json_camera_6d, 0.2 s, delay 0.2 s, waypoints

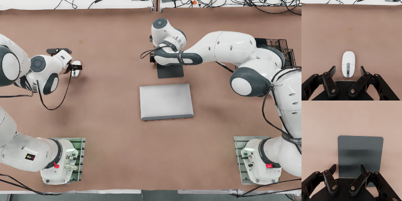R 74 -240 1150, 9 33 94, 99 -10 -6, 88. L -477 -198 1103, 0 -13 99, 100 -1 0, 88. Camera 1022, -1 -32 -95
{"right": {"position": [0.074, -0.240, 1.150], "rotation": [-0.080, -0.940, 0.332, 0.993, -0.105, -0.056], "gripper": 0.088}, "left": {"position": [-0.477, -0.198, 1.103], "rotation": [-0.007, -0.992, -0.129, 1.000, -0.006, -0.004], "gripper": 0.088}}

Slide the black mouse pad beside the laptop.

{"right": {"position": [0.072, -0.236, 1.167], "rotation": [-0.081, -0.942, 0.325, 0.994, -0.102, -0.047], "gripper": 0.088}, "left": {"position": [-0.477, -0.197, 1.103], "rotation": [-0.009, -0.992, -0.126, 1.000, -0.009, -0.004], "gripper": 0.088}}
